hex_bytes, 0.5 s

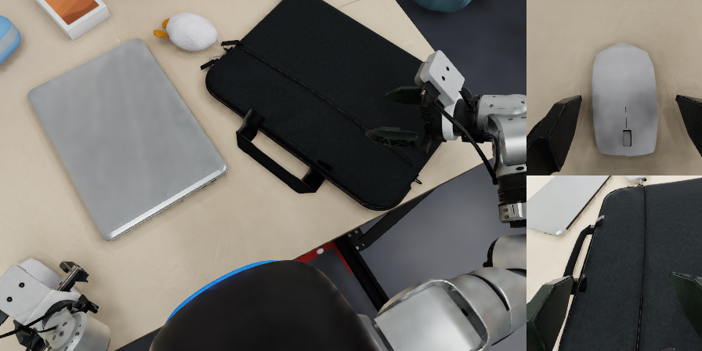R 177 582 335, -81 49 33, 47 20 86, 80. L -315 663 90, -62 67 41, 55 0 83, 80. Camera 695, 0 93 38, 100 0 0

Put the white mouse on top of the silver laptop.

8008008008008008000007A780F8AB800800800000
